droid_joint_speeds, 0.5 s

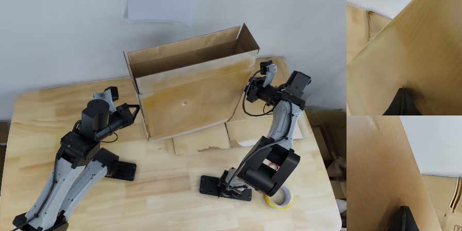R joints -23 87 63 -34 -70 -30, 359 -210 233, 53 80 -29, 67 -60 -44, 0. L joints -19 26 41 -46 10 -51, 188 135 241, 74 -44 -51, 9 -68 72, 0. Camera -99 -40 970, 36 6 -93, 16 -99 0

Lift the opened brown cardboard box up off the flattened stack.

[-0.16, 0.06, 0.02, -0.68, -0.06, -0.76, 1.00, -0.89, -0.19, -0.11, -0.09, -0.79, -0.43, 1.00]
